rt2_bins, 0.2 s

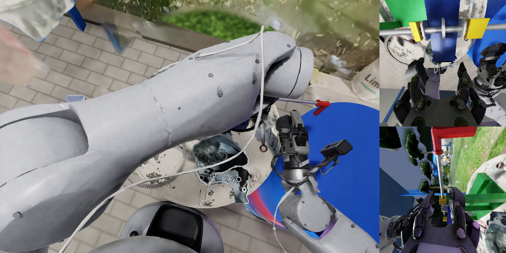R 497 -214 247, 97 24 -2, -2 3 -100, 35. L 448 -74 269, 6 -1 -100, 14 -99 2, 75. Camera 233 -4 805, 27 8 -96, 28 -96 0

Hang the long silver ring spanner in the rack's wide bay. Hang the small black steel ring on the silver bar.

0 124 135 117 145 146 112 161 131 139 129 127 116 112 186
